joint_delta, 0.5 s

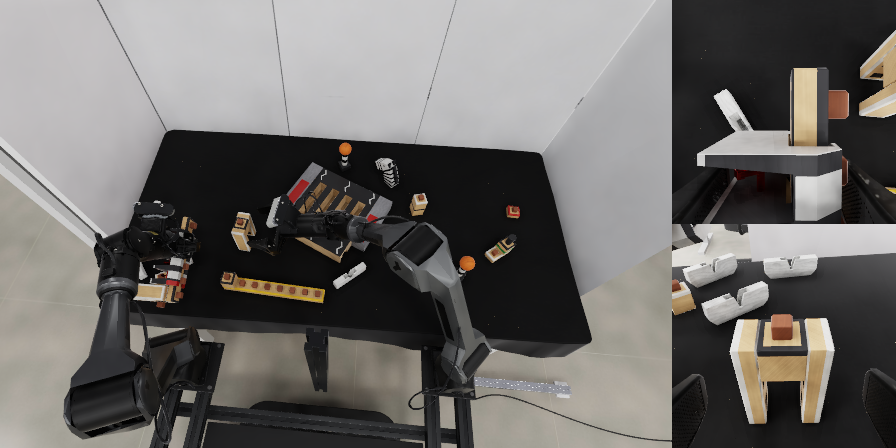R joints 44 125 -77 -65 -38 44, 305 173 87, 13 93 -34, 99 -14 0, 92. L joints 17 53 -38 -15 51 27, 224 333 144, 49 -4 -87, -5 -100 1, 61. Camera -158 -24 922, 50 0 -87, 3 -100 2

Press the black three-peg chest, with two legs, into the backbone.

R531560409494535534501 L500500500500500500459
